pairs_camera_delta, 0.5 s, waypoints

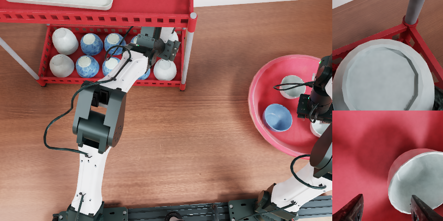R 465 26 873, 27 46 85, 90 19 -39, 45. L -2 -242 962, 32 -37 87, 89 43 -14, 80. Camera 899, 0 -33 -95

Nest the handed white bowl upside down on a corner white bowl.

R: position x=+8 y=+10 z=+17 rotation rx=+0.1 ry=+0.5 rz=-0.4 grip=+1 | L: position x=+0 y=+6 z=+7 rotation rx=-0.5 ry=-0.3 rz=+0.3 grip=-41
